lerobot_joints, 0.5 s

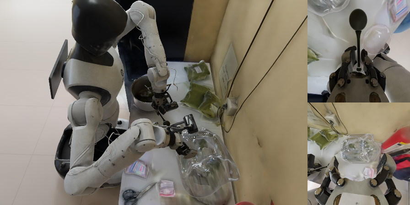R joints -64 -14 103 -120 -7 15 70, 461 -353 365, 80 21 -57, 24 -97 -1, 120. L joints 132 87 -140 -104 -53 3 -29, 333 -82 171, 6 -37 -93, -85 -50 15, 13. Camera 311 -726 1147, -1 59 -81, 100 3 1
{"right_j1.pos": -64.5, "right_j2.pos": -14.1, "right_j3.pos": 103.0, "right_j4.pos": -120.5, "right_j5.pos": -7.3, "right_j6.pos": 14.8, "right_j7.pos": 70.0, "right_grip.pos": 100, "left_j1.pos": 132.0, "left_j2.pos": 86.9, "left_j3.pos": -139.8, "left_j4.pos": -104.1, "left_j5.pos": -53.1, "left_j6.pos": 3.2, "left_j7.pos": -28.9, "left_grip.pos": 10}

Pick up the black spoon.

{"right_j1.pos": -64.5, "right_j2.pos": -14.1, "right_j3.pos": 103.0, "right_j4.pos": -120.5, "right_j5.pos": -7.3, "right_j6.pos": 14.8, "right_j7.pos": 70.0, "right_grip.pos": 100, "left_j1.pos": 137.8, "left_j2.pos": 92.2, "left_j3.pos": -152.1, "left_j4.pos": -101.4, "left_j5.pos": -30.3, "left_j6.pos": -8.7, "left_j7.pos": -38.6, "left_grip.pos": 0}
